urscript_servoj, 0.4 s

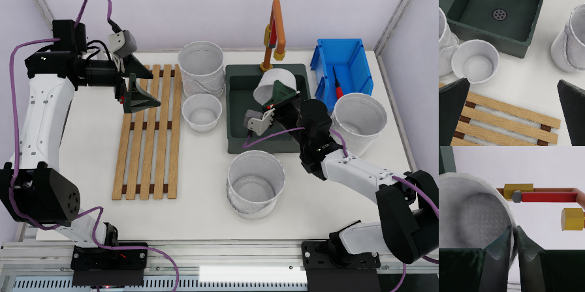R joints 25 78 35 38 -6 -86, 395 -140 241, 85 52 -8, 11 -2 99, 5. L joints 1 90 95 -61 67 49, 330 167 318, 24 -91 -33, -96 -28 9, 87. Camera -171 1 943, 48 1 -88, 0 -100 -1
servoj([0.4413, 1.3599, 0.6058, 0.6643, -0.1026, -1.5019]) # right
rq_move(239) # right
servoj([0.0127, 1.5763, 1.6514, -1.0589, 1.1611, 0.8482]) # left
rq_move(2) # left

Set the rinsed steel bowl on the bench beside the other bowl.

servoj([0.4786, 1.3509, 0.6420, 0.6009, -0.1601, -1.5100]) # right
rq_move(255) # right
servoj([-0.0010, 1.5668, 1.6166, -0.9979, 1.1452, 0.8107]) # left
rq_move(0) # left
